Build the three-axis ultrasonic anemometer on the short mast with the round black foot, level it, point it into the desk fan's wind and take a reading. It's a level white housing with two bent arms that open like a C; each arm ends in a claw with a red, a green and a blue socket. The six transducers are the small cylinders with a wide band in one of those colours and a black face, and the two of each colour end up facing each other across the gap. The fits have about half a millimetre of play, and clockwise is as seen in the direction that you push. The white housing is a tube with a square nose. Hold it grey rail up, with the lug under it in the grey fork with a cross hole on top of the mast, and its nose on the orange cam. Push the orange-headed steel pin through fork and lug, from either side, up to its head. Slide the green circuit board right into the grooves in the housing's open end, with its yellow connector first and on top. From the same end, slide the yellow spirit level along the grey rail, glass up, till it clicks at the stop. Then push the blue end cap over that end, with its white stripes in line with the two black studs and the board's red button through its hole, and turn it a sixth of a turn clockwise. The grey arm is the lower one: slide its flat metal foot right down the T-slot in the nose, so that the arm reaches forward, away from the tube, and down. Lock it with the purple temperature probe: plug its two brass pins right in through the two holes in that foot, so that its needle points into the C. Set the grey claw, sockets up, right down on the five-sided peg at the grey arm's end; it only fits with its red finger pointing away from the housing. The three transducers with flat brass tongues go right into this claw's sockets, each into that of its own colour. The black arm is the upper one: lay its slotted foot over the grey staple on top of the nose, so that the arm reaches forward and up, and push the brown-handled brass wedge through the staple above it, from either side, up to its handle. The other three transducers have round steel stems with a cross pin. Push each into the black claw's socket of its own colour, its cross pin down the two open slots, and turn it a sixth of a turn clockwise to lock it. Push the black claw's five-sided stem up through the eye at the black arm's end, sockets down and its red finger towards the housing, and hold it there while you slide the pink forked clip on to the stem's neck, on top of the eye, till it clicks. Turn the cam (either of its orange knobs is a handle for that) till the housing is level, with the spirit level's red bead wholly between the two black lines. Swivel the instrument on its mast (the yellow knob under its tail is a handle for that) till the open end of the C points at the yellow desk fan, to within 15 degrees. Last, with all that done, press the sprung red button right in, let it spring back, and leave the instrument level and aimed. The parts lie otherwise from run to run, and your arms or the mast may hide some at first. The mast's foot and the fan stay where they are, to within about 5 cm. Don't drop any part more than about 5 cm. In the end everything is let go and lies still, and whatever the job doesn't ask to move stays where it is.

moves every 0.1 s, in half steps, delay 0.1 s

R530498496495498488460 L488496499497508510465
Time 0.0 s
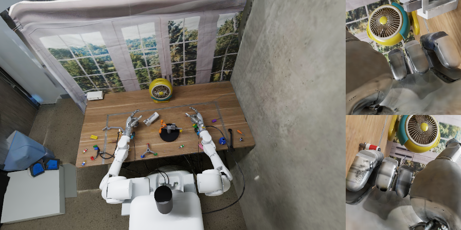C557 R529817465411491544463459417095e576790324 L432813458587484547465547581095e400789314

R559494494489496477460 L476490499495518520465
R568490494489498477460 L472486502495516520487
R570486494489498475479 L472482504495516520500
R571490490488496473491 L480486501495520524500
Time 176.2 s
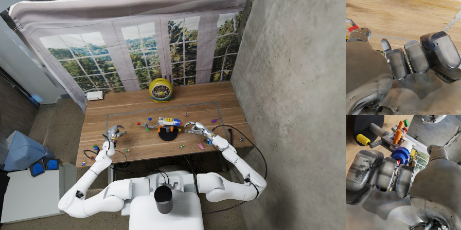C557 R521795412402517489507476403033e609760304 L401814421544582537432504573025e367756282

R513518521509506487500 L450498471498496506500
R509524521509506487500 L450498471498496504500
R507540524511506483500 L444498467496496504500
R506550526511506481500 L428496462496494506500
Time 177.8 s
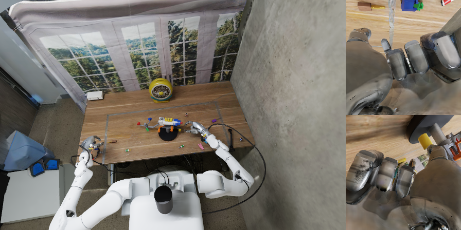C557 R522825431417556508490499401033e599775313 L359813397527591533423499564025e370747257

R488510501 L452508467496494506500
R494504500 L456512467496494506500
L450514463496494508500
L439520454496492508500
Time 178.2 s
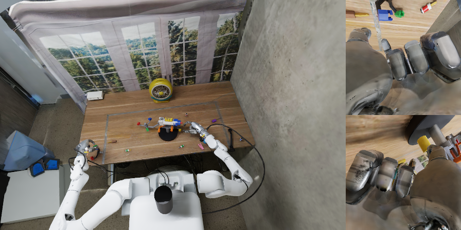C557 R520826431417555508490499401033e598776313 L350815390521593531421498561025e372746253

L456512467498496506500
L456516467496496506500
L450520461496494508500
L441526452496492508500
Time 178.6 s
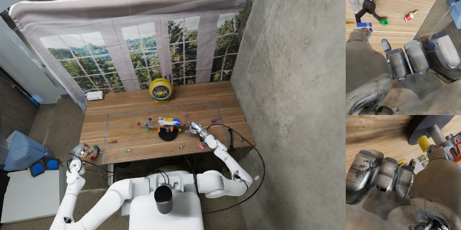C557 R520826431417555508490499401033e598776313 L340819383516594529419495558025e373745250

L460520466496494506500
L462522466496494506500
L458528461496494508500
L449538451494492508500
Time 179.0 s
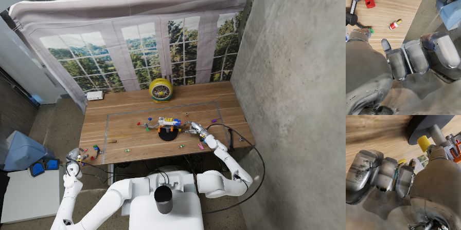C557 R520826431417555508490499401033e598776313 L331823376510596527417493555025e374745248

L466530464496494506500
L472528470496494506500
L472530470496496506500
L472530470496496504500
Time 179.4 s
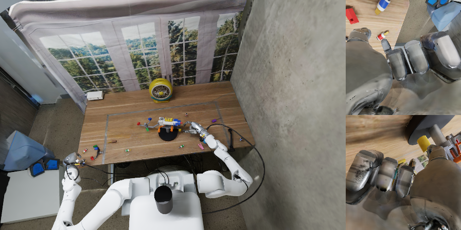C557 R520826431417555508490499401033e598776313 L324828369504597524415491552025e375745247

L478526475498496504500
L483520481
L487516483498496502500
L489512489
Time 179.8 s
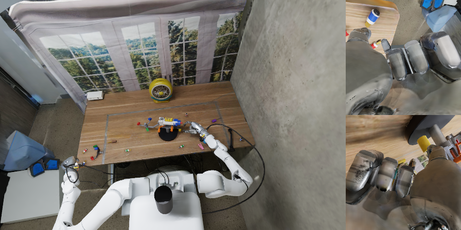C557 R520826431417555508490499401033e598776313 L320833364501597523414490550025e375745247

L494512496
L498514500
L500514504
L500514506
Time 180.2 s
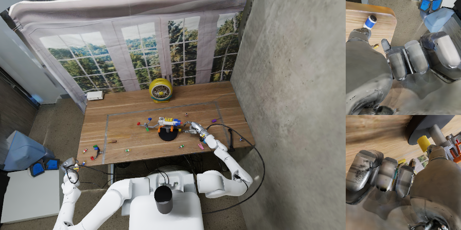C557 R520826431417556508490499401033e598776313 L319836363501598522413490549025e375746247

L502512506
L502506504
hold
hold
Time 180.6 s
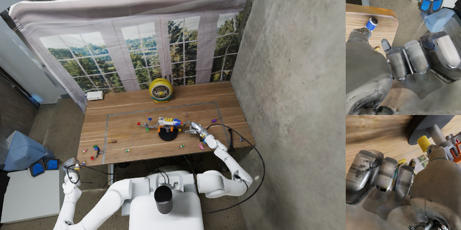C557 R520826431417556508490499401033e598776313 L319838363501598522413490549025e375747248

hold
R484514501
R466528502
R458530501
R464520502
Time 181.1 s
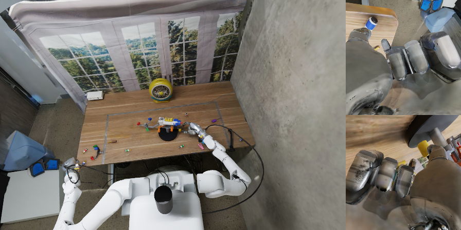C557 R517830431418556508490499401033e596778314 L319838364501598522414489549025e375747248

R476510505
R484508503
R492504504502500500468
R496502502502500500468
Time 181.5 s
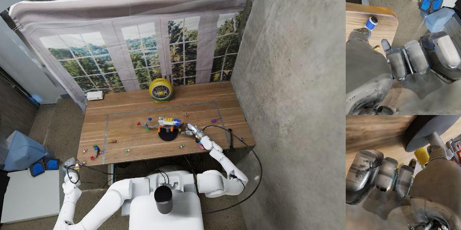C557 R513832431417556508490499401025e594780315 L319837364501598522414489549025e375747248

R496500502500498500485
R496500502500498500485
R496500502500500500485
R497500512
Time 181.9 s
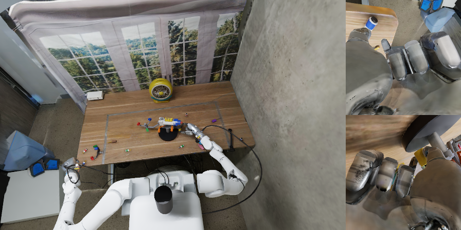C557 R513832431417556508490500400017e593781315 L319837364501598522414489549025e375747248

R499500524
R496498530
R496498532
R494498532
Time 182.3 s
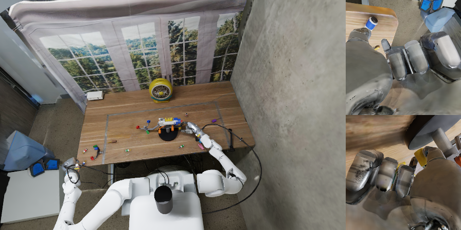C557 R513832435417556508490500401017e592781318 L319838364501598522414489549025e375747248

R492498532
R490498531
R488498531
R486498531
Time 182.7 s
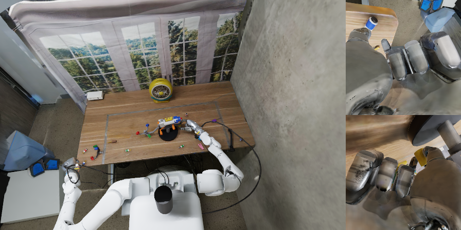C557 R512832441417556508490500401017e589782323 L319838364501598522414489549025e375747248

R486498531
R484498529
R482498529
R482498525
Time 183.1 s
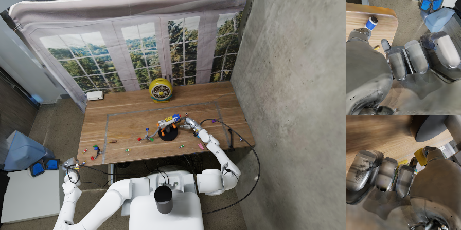C557 R510832447417556508490500401017e585783327 L319838364501598522414489549025e375747248

R483498521
R485500517
R489500511
R489500509
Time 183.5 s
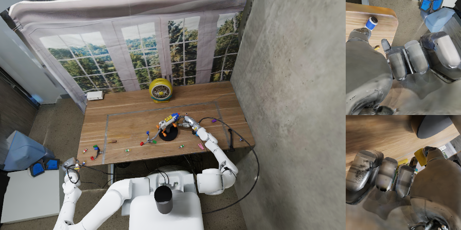C557 R507832450417556508490500401017e582783331 L319838364501598522414489549025e375747248

R489500511
R487500513
R487500513
R492500507
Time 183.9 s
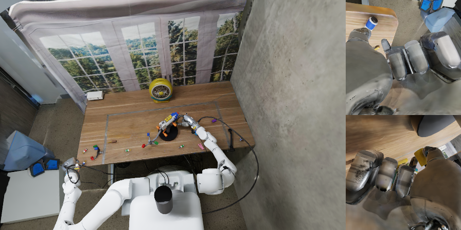C557 R506832452417556508490500401017e581784332 L319838364501598522414489549025e375747248

R496500504
hold
hold
hold
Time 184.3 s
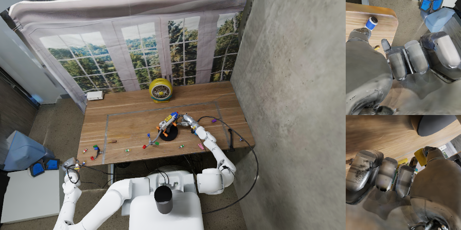C557 R505832452417556508490500401017e580784333 L319838364501598522414489549025e375747248

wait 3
R498500502500500500517
R498500502500500500517
R498500502500500500514
hold
hold
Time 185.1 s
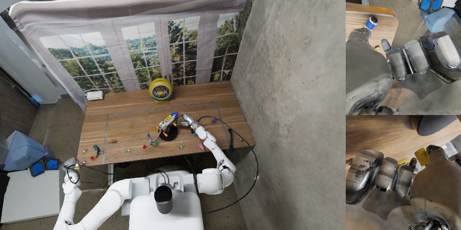C557 R505832453417556508490500401029e580784333 L319838364501598522414489549025e375747249

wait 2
L500512502493502492500
L502524506485502483500
L497526512481502479500
L497520516483502481500
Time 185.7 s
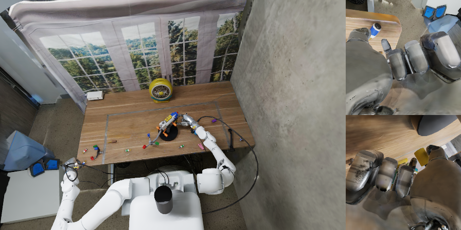C557 R505832453417556508490500401029e580784333 L320841364509598515414500550025e373747252

L495510512489502489500
L498512506
L502518500
L504520498
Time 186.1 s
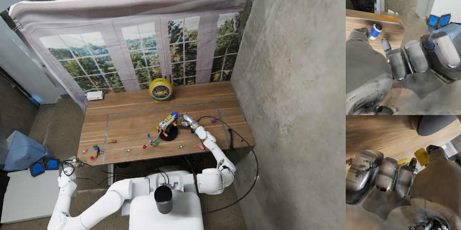C557 R505832453417556508490500401029e580784333 L319844366516598508415509551025e370746258

L504516500
L502510502
L502512502500500498496
L502514502
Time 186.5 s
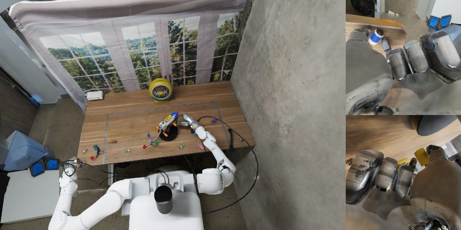C557 R505832453417556508490500401029e580784333 L320847366516598508415510551025e370747259

L502510500
L502504500500500500477
L502504498500500500477
L502502498500500500489
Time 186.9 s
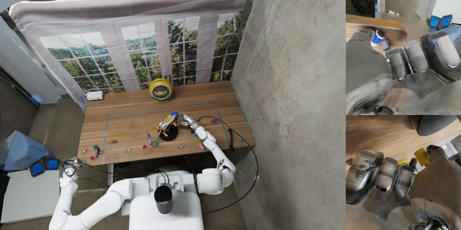C557 R505832453417556508490500401029e580784333 L320848366516598509415509551014e370748259

L502502498500498500489
L502502498500498500489
hold
hold
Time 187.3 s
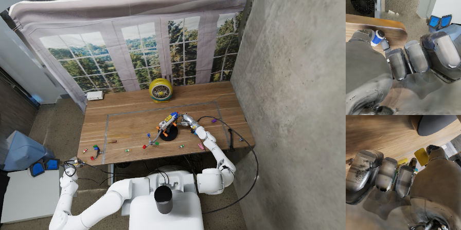C557 R505832453417556508490500401029e580784333 L320848366516598509414509551014e370748259

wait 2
R510492499
R522484497
R538476496
R552470499
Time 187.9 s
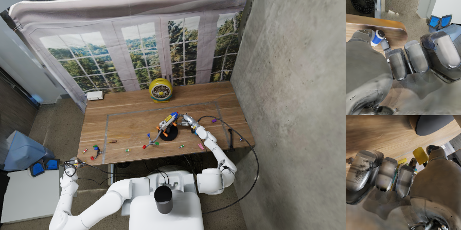C557 R506831452417555507491499400029e582783332 L320848366516598509414509551014e370748259

R551444477500492506500
R545424455497482512500
R536414440497478514500
R526416435499476514500
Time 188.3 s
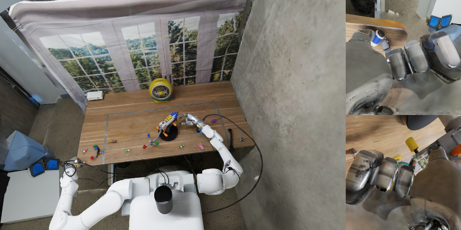C557 R513820445414550499499497400029e589779329 L320848366516598509414509551014e370748259

R505422426499472516500
R491428423499472518500
R478444433501476514500
R471458442503480512500
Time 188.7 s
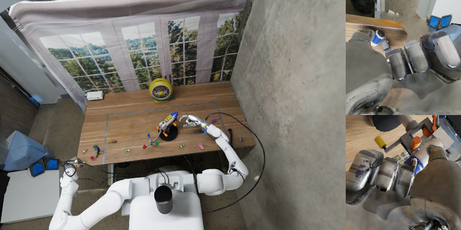C557 R512805430410540481519496402029e595775326 L320848366516598509414509551014e370748259

R469464448501480510500
R461470450501482510500
R453474451503482510500
R449478447503482512500
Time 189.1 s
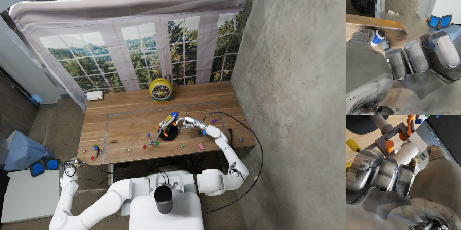C557 R506799420411534470532500405029e594776325 L320848366516598509414509551014e370748259

R445484449501482510500
R443484450503482510500
R443484452504482508500
R441486454504484508500
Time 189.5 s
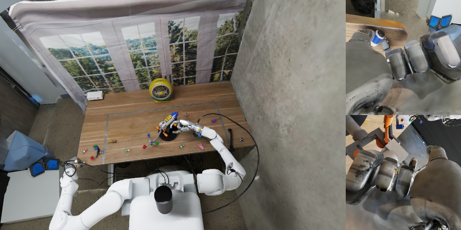C557 R495796411413529460543504410029e591779326 L320848366516598509414509551014e370748259

R441488454506486508500
R443490456506486508500
R462492472502490506500
R469494478502492504500
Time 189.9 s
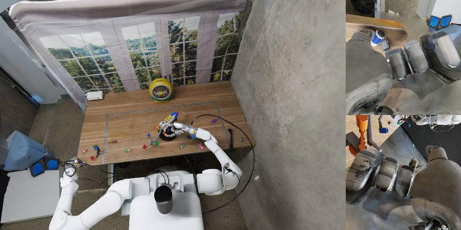C557 R485794402416526453551509414029e587782327 L320848366516598509414509551014e370748259

R471496480504494502500
R471496478504494504500
R477494483502494504500
R481496487
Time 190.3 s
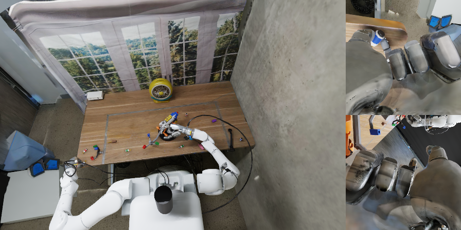C557 R479793399417525449554511417029e584784327 L320848366516598509414509551014e370748259

R485498491502496502500
R487498491
R487498491
R487498489500496502500
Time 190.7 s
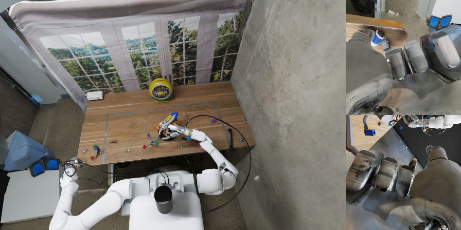C557 R477793397418524448556513418029e583784328 L320848366516598509414509551014e370748259

R487498489
R492500494
hold
hold
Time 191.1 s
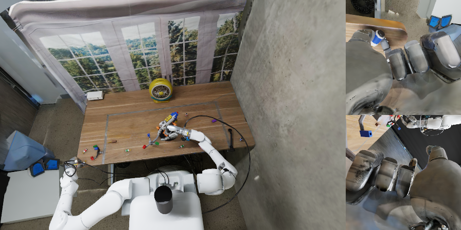C557 R475793395419524446557513419029e582785328 L320848366516598509414509551014e370748259

hold
L500488500
L500476500
L496460502
L492448506
L522464499
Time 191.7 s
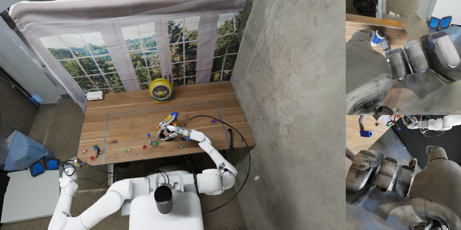C557 R475793395419524447557513419029e582785328 L321845365517598508414511551014e370747257

L551484491
L573498486
L549496493
L550496497502500498490
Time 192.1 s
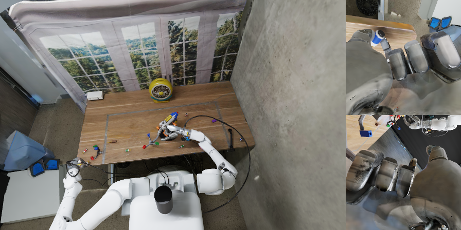C557 R475793395419524447557513419029e582785328 L330843363517598508414510550014e373745251

L556494499502498496490
L574494501502498494490
L546494503
L542492507507492486490
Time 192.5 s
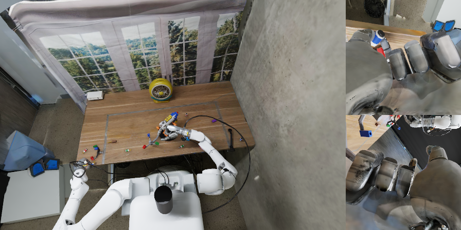C557 R475793395419524447557513419029e582785328 L342843362519598509414513550014e375746248

L548490509509482477490
L561488516510478471490
L563486520508478468490
L563482524504478468490
